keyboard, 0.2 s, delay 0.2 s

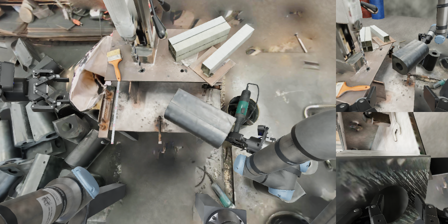R 226 831 142, -81 44 40, 39 90 -21, 56. L -371 527 253, 84 50 19, 22 1 -98, 82. Camera 893, -5 95 31, 100 5 0

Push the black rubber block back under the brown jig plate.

R> a3 s1 e1 L> x1
